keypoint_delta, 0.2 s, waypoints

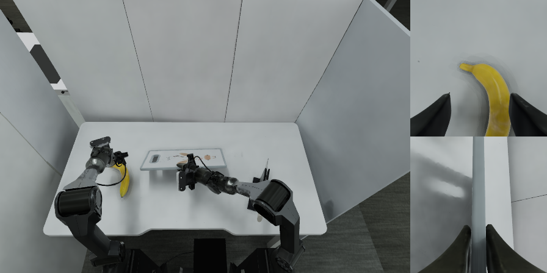R -92 916 479, -67 49 55, -4 -77 64, 11. L -392 932 510, -20 90 37, 92 5 39, 54. Camera 1050, 1 82 57, 100 -2 0

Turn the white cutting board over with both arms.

R513512482490484504490500488 L516514503525516458515516458
